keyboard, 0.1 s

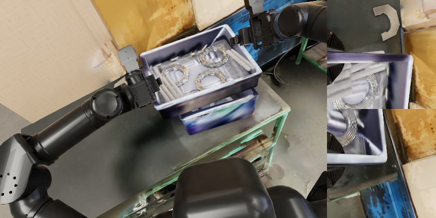R 124 653 691, -31 72 62, 95 20 25, 20. L -207 615 505, -11 77 63, 96 -7 25, 18. Camera 875, -21 82 53, 97 25 0

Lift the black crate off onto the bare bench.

R> a2 r2 s1 x20 L> a2 r1 s1 x18
